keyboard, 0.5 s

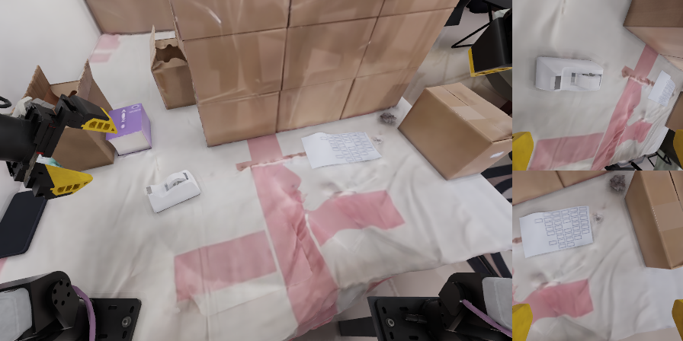R 357 156 295, 0 88 48, 100 0 -2, 94. L -267 271 240, 46 77 43, 56 -63 54, 93. Camera 462, 0 80 60, 100 0 0

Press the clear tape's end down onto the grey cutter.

esc
